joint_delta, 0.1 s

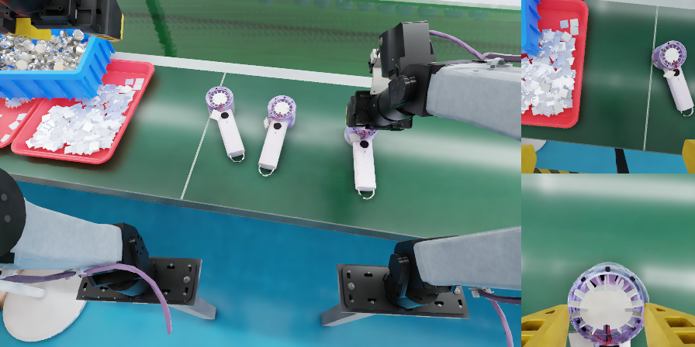R joints 8 78 42 -22 5 8, 325 -199 85, 54 -1 -84, -3 -100 -1, 45. L joints 13 78 98 -83 5 11, 278 277 305, 45 1 -89, 0 -100 -1, 90. Camera -90 -3 549, 51 4 -86, 4 -100 -2

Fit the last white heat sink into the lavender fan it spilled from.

R497524493516497496493 L500500500500500500501
